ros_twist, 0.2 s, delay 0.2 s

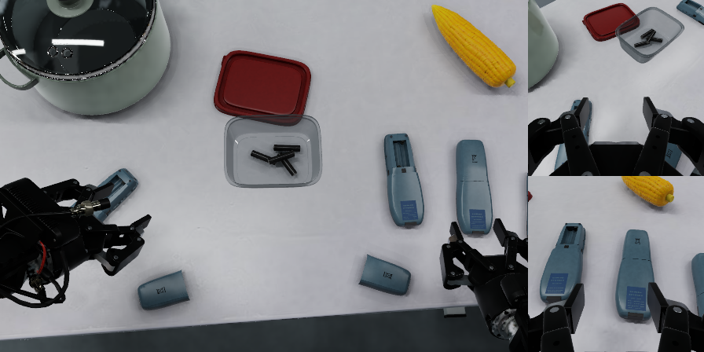R 333 -282 72, 83 6 -55, 9 -100 1, 59. L 343 206 121, 55 -45 -70, -63 -77 0, 67. Camera 147 11 877, 30 1 -95, 2 -100 -1

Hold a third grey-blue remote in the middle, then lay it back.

right_twist: {linear: {x: -0.006, y: -0.026, z: 0.000}, angular: {x: 0.01, y: 0.02, z: -0.13}}
right_gripper: {position: 0.060}
left_twist: {linear: {x: 0.000, y: 0.000, z: 0.000}, angular: {x: 0.00, y: 0.00, z: 0.00}}
left_gripper: {position: 0.068}
